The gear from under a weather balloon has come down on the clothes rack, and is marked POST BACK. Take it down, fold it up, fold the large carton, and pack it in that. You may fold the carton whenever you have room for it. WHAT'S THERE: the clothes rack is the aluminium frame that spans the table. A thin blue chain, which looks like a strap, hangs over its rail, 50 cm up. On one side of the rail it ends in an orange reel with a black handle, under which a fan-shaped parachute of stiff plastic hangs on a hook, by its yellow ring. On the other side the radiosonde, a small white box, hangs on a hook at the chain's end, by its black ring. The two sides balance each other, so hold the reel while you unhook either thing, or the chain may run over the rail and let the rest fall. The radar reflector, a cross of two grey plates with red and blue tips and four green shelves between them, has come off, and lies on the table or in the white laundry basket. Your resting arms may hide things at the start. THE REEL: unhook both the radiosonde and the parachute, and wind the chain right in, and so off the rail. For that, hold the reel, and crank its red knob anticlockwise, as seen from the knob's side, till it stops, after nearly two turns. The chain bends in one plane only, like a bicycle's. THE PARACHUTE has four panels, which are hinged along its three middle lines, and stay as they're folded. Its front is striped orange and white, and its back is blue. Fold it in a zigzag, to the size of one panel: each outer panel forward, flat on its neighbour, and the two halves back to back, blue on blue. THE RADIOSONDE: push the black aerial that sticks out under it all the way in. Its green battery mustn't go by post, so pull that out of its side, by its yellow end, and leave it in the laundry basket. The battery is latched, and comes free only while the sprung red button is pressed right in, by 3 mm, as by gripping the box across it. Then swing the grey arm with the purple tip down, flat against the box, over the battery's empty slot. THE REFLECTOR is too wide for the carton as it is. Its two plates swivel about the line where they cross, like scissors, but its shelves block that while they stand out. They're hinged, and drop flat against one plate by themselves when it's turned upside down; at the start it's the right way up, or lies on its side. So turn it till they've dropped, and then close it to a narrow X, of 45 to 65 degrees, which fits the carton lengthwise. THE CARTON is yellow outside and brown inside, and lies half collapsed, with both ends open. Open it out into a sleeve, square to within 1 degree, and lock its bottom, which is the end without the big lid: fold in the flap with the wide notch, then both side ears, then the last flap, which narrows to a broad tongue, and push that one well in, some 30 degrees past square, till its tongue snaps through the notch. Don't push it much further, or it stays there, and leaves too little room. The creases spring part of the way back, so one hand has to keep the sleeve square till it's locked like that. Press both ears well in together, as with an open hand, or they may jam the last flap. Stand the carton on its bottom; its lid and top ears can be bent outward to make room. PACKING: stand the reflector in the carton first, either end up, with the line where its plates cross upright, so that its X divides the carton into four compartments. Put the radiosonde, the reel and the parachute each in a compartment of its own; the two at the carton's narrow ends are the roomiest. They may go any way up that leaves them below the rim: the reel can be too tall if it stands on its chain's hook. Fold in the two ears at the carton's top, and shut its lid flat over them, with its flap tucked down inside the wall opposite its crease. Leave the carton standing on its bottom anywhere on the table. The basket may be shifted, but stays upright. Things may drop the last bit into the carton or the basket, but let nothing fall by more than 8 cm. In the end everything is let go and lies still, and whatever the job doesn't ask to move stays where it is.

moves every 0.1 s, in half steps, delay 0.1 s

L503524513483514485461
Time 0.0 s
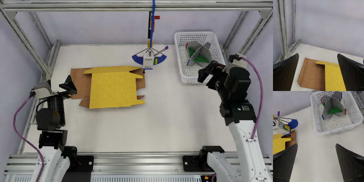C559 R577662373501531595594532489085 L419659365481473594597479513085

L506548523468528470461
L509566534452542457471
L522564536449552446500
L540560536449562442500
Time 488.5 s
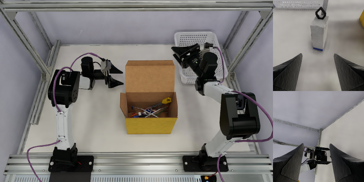C559 R545673414454502589531594513056 L482719407599507510510502401069

L502514501493502501500
L502514501491502500500
L502514501491502500500
L502514501493502501500
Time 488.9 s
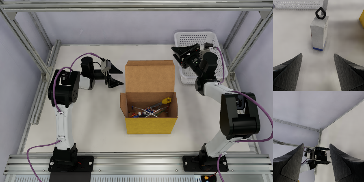C559 R545673414454502589531594513056 L482720407599507510510502401069

L504512502494502499500
L504512502494502499500
L504512502494502499500
L502514501494502499500
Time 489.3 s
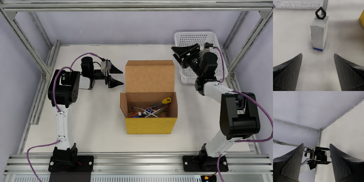C559 R545673414454502589531594513056 L482719407599507510510502401069

L502514501491502500500
L502514501491502500500
L502514501491502500500
L502514501491502500500
L502514501491502500500
L502514501491502500500
L502516501491502500500
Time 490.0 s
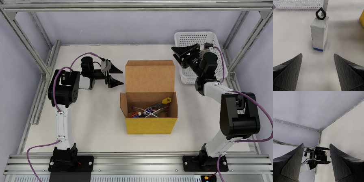C559 R545673414454502589531594513056 L482719407599507510510502401069

L501518498491502500500
L502518496491502500500
L500514496493500501500
L502510496
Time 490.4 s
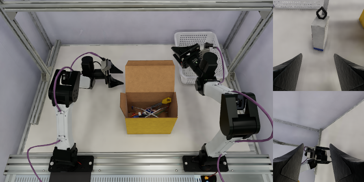C559 R545673414454502589531594513056 L482720407599507509509501400069

L502510496
L501508498
L501508498
L501508498
L501508498
L501508498
L512510499498500499500
L523512499499502497500
L533514501
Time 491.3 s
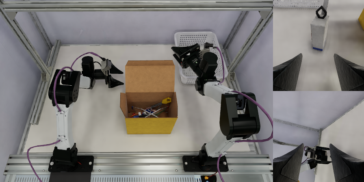C559 R545673414454502589531594513056 L483721407599507509509499400069

L537510503500502496500
L537502510503498495500
L535496516505496494500
L536494517507494495500
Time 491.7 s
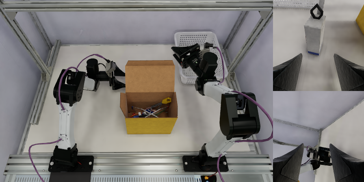C559 R545673414454502589531594513056 L489724405600506505505496400069

L540492518506494497500
L540490518505494498500
L537490519505494498500
L531494518504492497500
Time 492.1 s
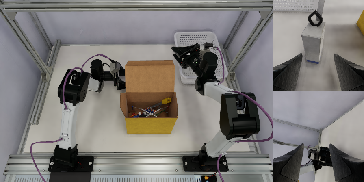C559 R545673414454502589531594513056 L495723405600504503503497400069

L519500516501492498500
L514502516501492498500
L512498515503492499500
L516496517504492500500
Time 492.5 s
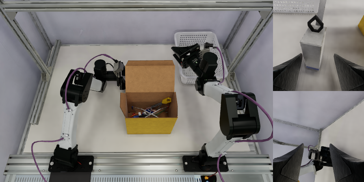C559 R545673414454502589531594513056 L499724405600504503504497400069

L519496515504494500500
L521496516503494499500
L512498515503494499500
L506502514503492499500
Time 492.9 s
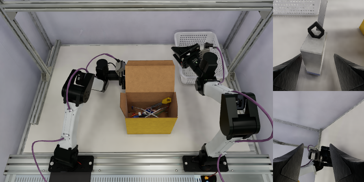C559 R545673414454502589531594513056 L502723406600504503503498400069

L500504513500492500500
L500502513500492500500
L498502512500492500500
L498502512500494500500
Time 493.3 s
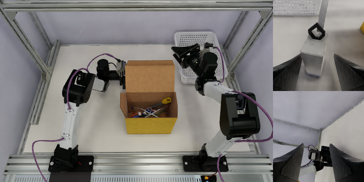C559 R545673414454502589531594513056 L502723406600504504504498400069

L498502512500494500500
L499502511500494500500
L499502511500494500500
L499502511500494500500
L499502511500494500500
L499502511500494500500
L497502510
L498500508
L499500506
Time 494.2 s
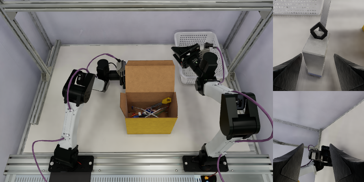C559 R545673414454502589531594513056 L502723407600504506506498400069

hold
hold
hold
L499498502501500498460
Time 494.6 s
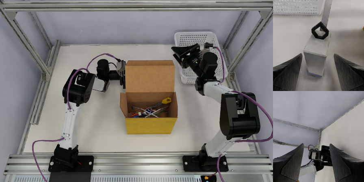C559 R545673414454502589531594513056 L502723407600504506506498400069

L499498502501500498460
L500498500503500499460
L500496500503500499466
L500496500503500499466
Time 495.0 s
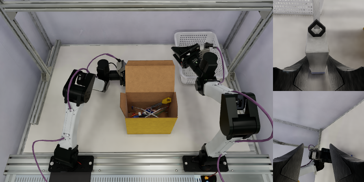C559 R545673414454502589531594513056 L502724408600504507507497400034

L500496500503500499466
L501496498
L500496500
L498496499
L498496499
L500496500
L501496498
L501496498
L500496500
hold
L498496499
L500496500
L500496500
L501496498
L500496500
L500496500
L498496499
L500496500
L500496500
L501496498
L498496499
L498496499
hold
L501496498
L501496498
hold
L498504499504500497490
L496512498504500493490
L496510498504500493490
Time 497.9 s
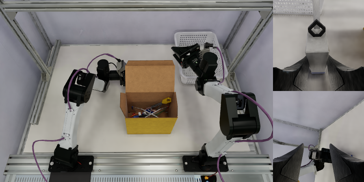C559 R545673414454502589531594513056 L502724408600504507507498400034

L496516498501500494490
L495520497498500495490
L495524497497500494490
L493530496497500494490
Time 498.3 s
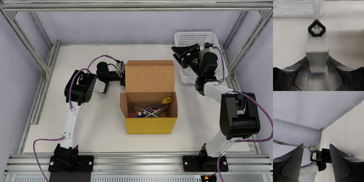C559 R545673414454502589531594513056 L503724408600499507507501400034

L491534495496500495490
L488540496493500496490
L488540496492500498490
L488540496490500502490
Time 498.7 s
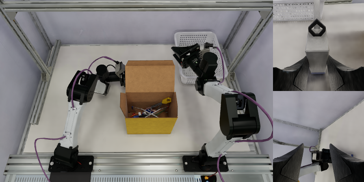C559 R545673414454502589531594513056 L503723408600495506506503400034

L488540496489500503490
L488542496487500504490
L488542496487498504490
L488542496487498504490
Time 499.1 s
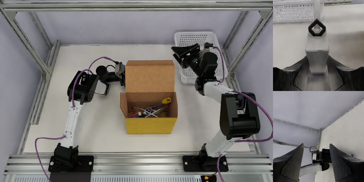C559 R545673414454502589531594513056 L503723408600493505506504400034

L488542496487498504490
L489542494487498504490
L488542496487498504490
L488542496486498506490
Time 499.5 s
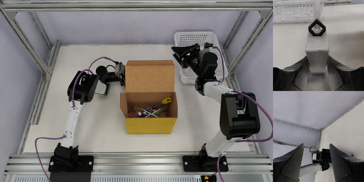C559 R545673414454502589531594513056 L503723408600493505506505400034

L488542496486498506490
L488542496486498506490
L488542496486498506490
L488542496486498506490
L488542496486498506490
L488542496486498506490
L488542496486498506490
R490502506 L492516498487498503490
R480502512 L496492503488496501490
R480502512 L499470506488494498490
R488502514 L502448510488492496490
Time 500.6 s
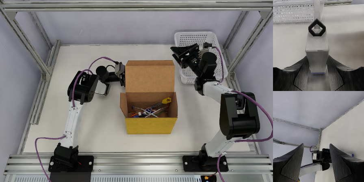C559 R543673414453502588530594514056 L503723408600493506506504400034

R499502511 L511424514489490494490
R506500510 L518400518496490491490
R504500509 L531378527504488488490
R504500509 L543358538512484486490
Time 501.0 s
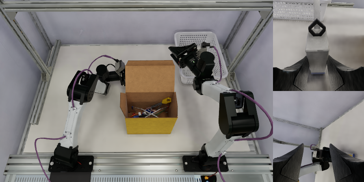C559 R542673415453502588530594514056 L503722409599494510510495401034

R505500507 L549356541517484484490
R505500507 L556348545520484483490
R504500509 L552346547521482482490
R504500509 L536366539517484484490
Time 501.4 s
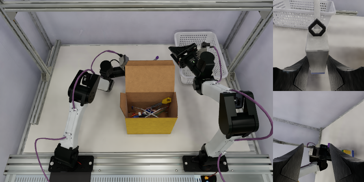C559 R542673415453502588530594514056 L510714414598491515514494401034

R505500507 L537360537518484482490
R505500507 L541350535519484481490
R505500507 L533356528520486483490
R504500509 L538346526524484481490
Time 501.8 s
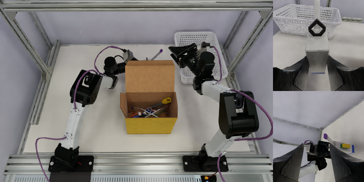C559 R542673415453502588530594514056 L516708418597488520520494402034

R505500507 L538346522521484482490
R503500506 L527356521523486482490
R503502506 L521360516523490482490
R503502506 L516360513524490483490
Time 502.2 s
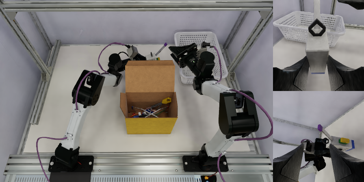C559 R542673415453502588530594514056 L522702421596485525524494403034

R503502506 L520356510523490482490
R503502506 L520352510523488482490
R503502506 L518352509523488482490
R503502504 L519356503524492483490
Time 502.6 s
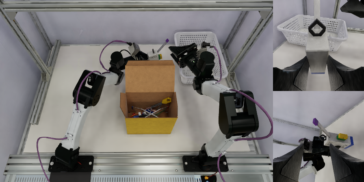C559 R542673415453503588530594513056 L524698424595484528527494404034

R503498504 L515354501527492482490
R502496501 L511356501527492482490
R502496501 L506360501527492482490
L507360499526492484490
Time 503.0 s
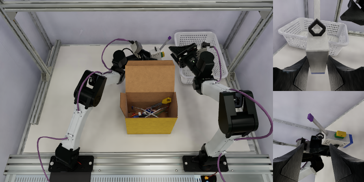C559 R542674416454503589531594513056 L527695425594482530529493405034

L508358497527494482490
R502496501 L506362497526494484490
L503366495526496484490
L499372493526496484490
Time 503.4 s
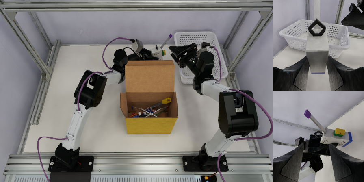C559 R542674416454503589531594513056 L528693426593481531531493405034

L497374492525496486490
L497374492525496486490
L497374492525496486490
L497374492526496484490
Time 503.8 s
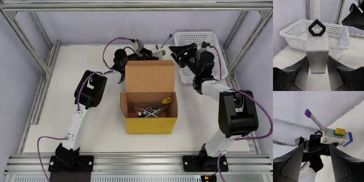C559 R542674416454503589531594513056 L528693426593482532531493405034

L497372492528496485490
L498372490528498485490
L498372490528498485490
L498372490528498485490
L498372490528498485490
L498372490528498485490
L498372490528498485490
L497376489525498486490
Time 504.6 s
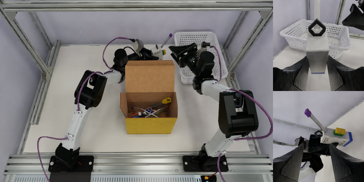C559 R542673416454502589531594513056 L528692426593481532531493405034

L497394489523498487490
L497426492516498490490
L498466495510498494490
L498494499
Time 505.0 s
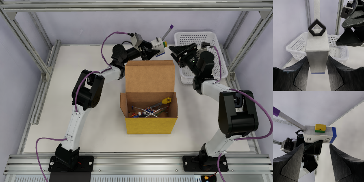C559 R542673416454502589531594513056 L528678425592473530531502405034

hold
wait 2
R494502508499500502500
R489502517498502504500
R486504527495502504500
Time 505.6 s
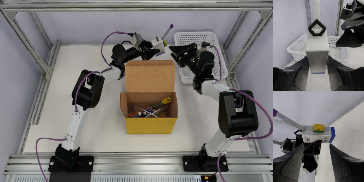C559 R542673416454502589531594514056 L528677425591472530532503405034

R481510528494502508500 L500504500
R477514527494502508500 L500506500
R474516525491502509500 L501508498
R473514526494502508500 L501508498
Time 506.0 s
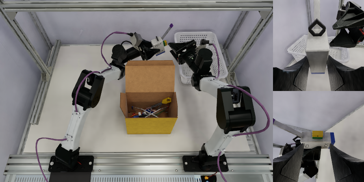C559 R541673421456502590529595512056 L528676425591471530532503405034

R472508528495502506500 L501508498
R475508527495500504500 L501508498
R475508523 L501508498
R478510520495498502500 L500508500
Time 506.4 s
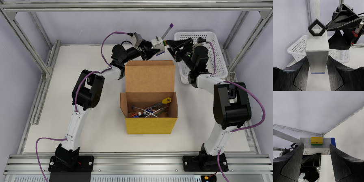C559 R539673426457501590527596512056 L528676425591471530532503405034

R481512510495498502500 L500508500
R479514510492498503500 L500508500
R480518508492498503500 L500508500
R476518512492498503500 L500506500
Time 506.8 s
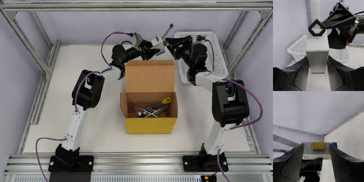C559 R538672429457500590526596513056 L528676425591471530532503405034

R477520513491498500500 L500508500
R480522508491498500500 L500508500
R483520502491498500500 L500508500
R485522499491498500500 L500508500
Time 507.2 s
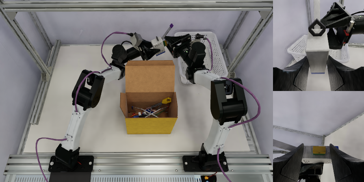C559 R537672431457499590526596513056 L528676425591471530532503405034

R484522496491498500500 L500508500
R484522496491498500500 L500506500
R484522496491498500500 L500504500
R484522496491498500500
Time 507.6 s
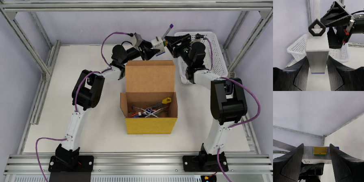C559 R537672431458499591526596513056 L528677425591471530532503405034

R486522497491498500500
R486520497491496500500
R490518497491498500500
R492518498493498501500
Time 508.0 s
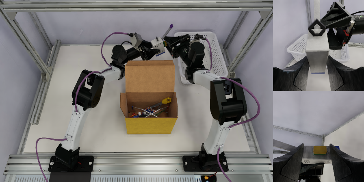C559 R536673431457500590526596512056 L528677425591471530532503405034

R492516498493498501500
R492514498495498502500
R492514498495498502500
R492514498493498501500
R492512498
R492512498
R492512498
R493510496
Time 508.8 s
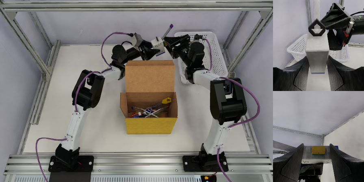C559 R536673431457501590526596511056 L528677425591471530532502405034

R493512496
R493512496
R493510496
R493510496
R493510496
R493510496
R493510496
R493510496
R493508496
R495504497
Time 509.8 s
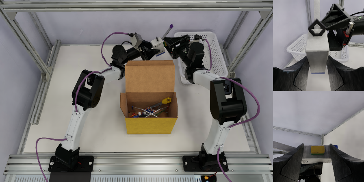C559 R536674431457503590526596509056 L528677425591472530532502405034

R496502498
R496502498
R496502498500498500464
R496502498500498500464
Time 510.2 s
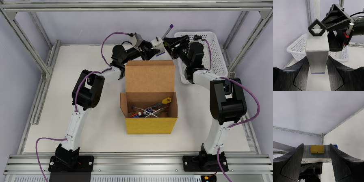C559 R535675431457503590526596509051 L528677425591472530532502405034

R496502498500498500474
R496498498503498499493
R496500498503498499493
R496498498502500501493
hold
hold
hold
R496500498
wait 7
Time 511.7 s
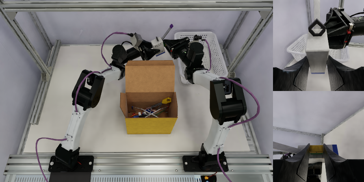C559 R535675431457503590526596509028 L528677425591471530532502405034

hold
hold
hold
R504498500
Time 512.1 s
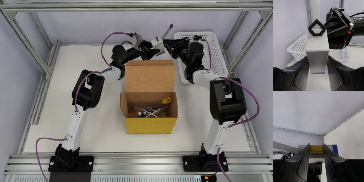C559 R535675431457503590526596509028 L528677425591471531533502405034

R510498503500504500490
R516496504502506501490
R521494507502508501490
R528492508502510501490
R535490511502510501490
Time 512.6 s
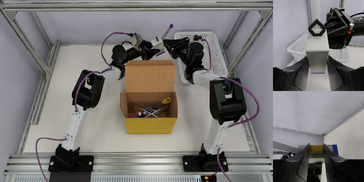C559 R535675431457503590526596509028 L528677425591471531533502405034

R543486513502510501490
R553484516502510501490
R561482518502510501490
R564478520502508501490
R561476518502508501490
R554474517503506499490
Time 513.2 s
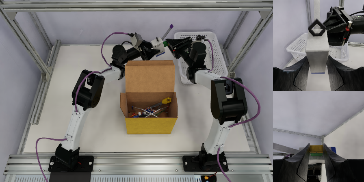C559 R539674432459502591525596509028 L528678425591472530532502405034

R547474518 L498496499
R544474516 L498494499
R544476516 L498496499
R542478515 L498496499
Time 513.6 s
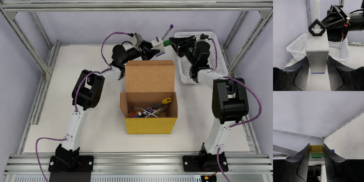C559 R543673433460501592525596509028 L528678425591472530532502405034

R539478516 L498496499
R534482513 L498496499
R528488512 L498496499
R524492510 L498494499
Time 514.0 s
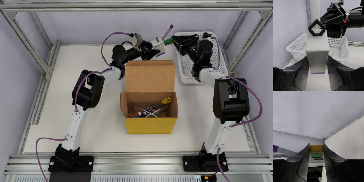C559 R546671434461500592524596511028 L528678425591473530532501405034

R524494510 L498494499
R524494510 L500494500
R524494510 L500494500
R524494510 L498494499
R519494507 L498494499
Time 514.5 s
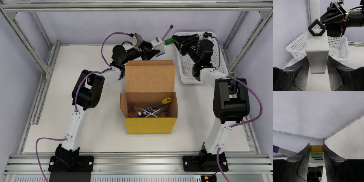C559 R547671434461500592524596510028 L528678425591473530532501405034

R515498506 L500494500
R506502501 L500494500
L498494499
L498494499
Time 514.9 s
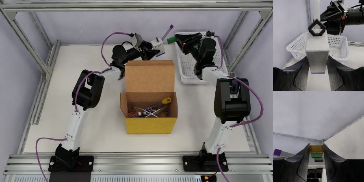C559 R550670435462501593525596509028 L528678425591473530532501405034

L500494500
L500494500
L498494499
L498494499
L500492500
L500494500
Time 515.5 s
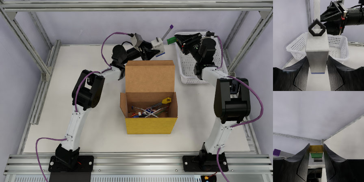C559 R550671435462502593525596509028 L528678425591473531532501405034

L500492500
R498496499 L500492500
R498496499 L500492500
L500492500
L497492501
L497494501
L500494500
R531500505496498491490 L500494500
R564504511493498483490 L500494500
R580520506484496462490 L500494500
